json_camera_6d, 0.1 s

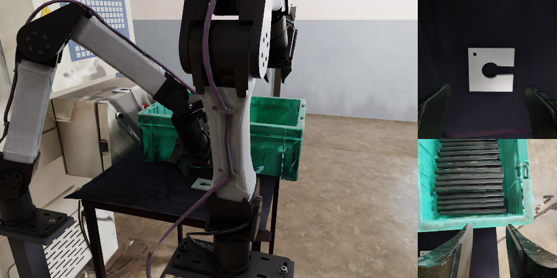R 162 -153 765, 29 28 92, 93 13 -34, 32. L -23 89 810, 21 56 80, 94 12 -33, 74. Camera 424, -1 -93 -37
{"right": {"position": [0.162, -0.153, 0.765], "rotation": [0.212, -0.952, 0.220, 0.933, 0.130, -0.335], "gripper": 0.032}, "left": {"position": [-0.023, 0.089, 0.810], "rotation": [0.282, -0.819, 0.500, 0.936, 0.120, -0.331], "gripper": 0.074}}

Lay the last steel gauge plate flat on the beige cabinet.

{"right": {"position": [0.162, -0.153, 0.765], "rotation": [0.212, -0.952, 0.220, 0.933, 0.130, -0.335], "gripper": 0.032}, "left": {"position": [-0.030, 0.105, 0.814], "rotation": [0.294, -0.810, 0.508, 0.935, 0.135, -0.327], "gripper": 0.074}}
